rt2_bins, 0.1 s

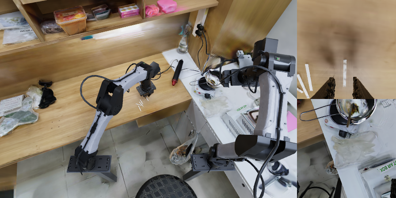R 276 -361 308, 45 -1 -89, -1 -100 1, 94. L 392 22 30, 2 -2 -100, 46 -89 3, 21. Camera -162 17 857, 54 -1 -84, -1 -100 0

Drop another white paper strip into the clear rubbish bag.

0 128 128 128 128 128 128 0 127 129 125 129 130 128 196
